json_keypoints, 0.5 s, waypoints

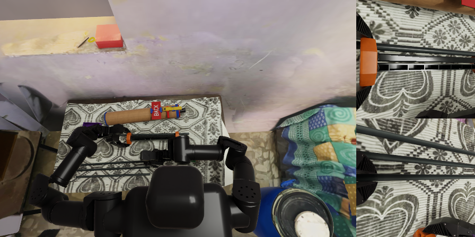R 242 173 17, -1 62 -78, 100 1 0, 12. L 376 278 31, 0 -54 -84, -100 1 0, 68. Camera 72 -13 1153, 35 -1 -94, -4 -100 -1
{"right": {"points": [243.2, 98.1, 110.4, 226.6, 172.6, 16.5, 258.1, 173.0, 16.5]}, "left": {"points": [376.0, 342.5, 132.0, 331.5, 278.1, 30.8, 419.9, 277.4, 31.0]}}

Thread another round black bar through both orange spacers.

{"right": {"points": [242.0, 89.9, 132.4, 231.0, 163.2, 37.5, 251.0, 163.5, 37.5]}, "left": {"points": [376.2, 342.8, 131.9, 339.9, 278.2, 30.9, 411.6, 277.6, 31.0]}}
